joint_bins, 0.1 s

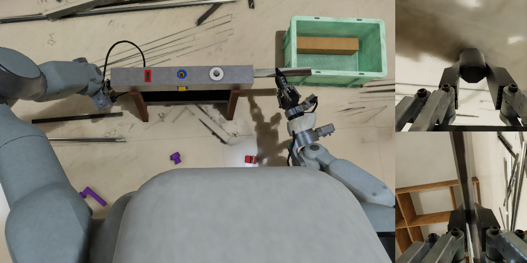R joints -74 39 -14 91 139 11 -45, 436 -226 273, 95 33 -1, -4 8 -100, 11. L joints -11 -57 121 -63 16 -6 16, 452 378 22, 15 8 -99, -44 90 0, 27. Camera 101 26 1196, 16 0 -99, -2 -100 0

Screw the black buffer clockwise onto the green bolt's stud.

128 128 128 128 128 128 128 0 127 129 128 127 128 128 128 0
